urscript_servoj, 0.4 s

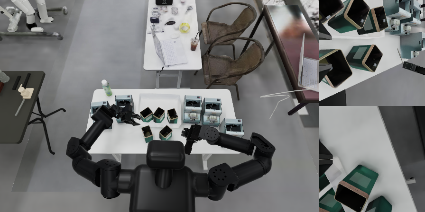R joints -68 -65 95 -132 37 2 57, 356 -132 185, 30 26 -92, 24 91 34, 2. L joints -34 53 -46 -88 23 5 -72, 440 181 189, -8 -78 -62, -99 10 1, 39. Camera -109 6 1426, 48 3 -88, 4 -100 -1
servoj([-1.1916, -1.1365, 1.6504, -2.3030, 0.6442, 0.0311, 0.9976]) # right
rq_move(250) # right
servoj([-0.6009, 0.9254, -0.8016, -1.5277, 0.4076, 0.0934, -1.2514]) # left
rq_move(161) # left

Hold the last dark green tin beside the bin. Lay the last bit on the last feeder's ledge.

servoj([-1.0193, -1.2867, 1.7174, -2.4973, 0.9060, 0.6493, 1.1948]) # right
rq_move(255) # right
servoj([-0.6053, 0.9260, -0.7977, -1.5277, 0.4116, 0.0916, -1.2536]) # left
rq_move(159) # left
